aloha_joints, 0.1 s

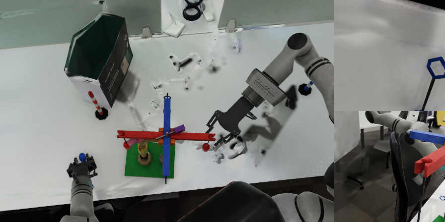R joints 21 83 -96 -47 113 104 -119, 247 -194 199, -12 88 -45, 99 16 5, 34. L joints -16 -113 120 73 -2 -31 -214, 453 158 24, 69 -17 -71, 25 97 1, 34. Camera 124 49 1017, 30 -20 -93, -57 -82 0
[-0.274, -1.979, 2.098, 1.268, -0.038, -0.545, -3.735, 0.53, 0.373, 1.448, -1.675, -0.814, 1.976, 1.812, -2.081, 0.53]

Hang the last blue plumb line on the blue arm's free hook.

[-0.303, -1.990, 2.092, 1.213, -0.040, -0.514, -3.737, 0.54, 0.373, 1.448, -1.675, -0.814, 1.976, 1.812, -2.081, 0.54]
